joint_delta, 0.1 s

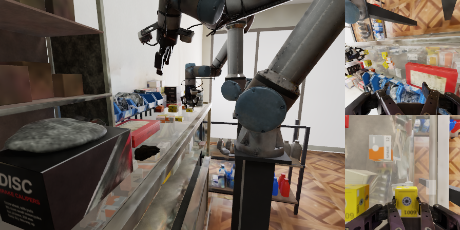R joints 56 -86 139 -142 -90 -123, 379 -402 28, 0 1 -100, -100 0 0, 43. L joints 79 -119 133 -130 -118 -17, 363 252 293, 31 -53 -79, 9 84 -54, 74. Camera 105 1018 264, 27 -94 -19, -96 -27 0

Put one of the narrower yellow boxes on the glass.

R500509503488500500525 L500500500500500500499
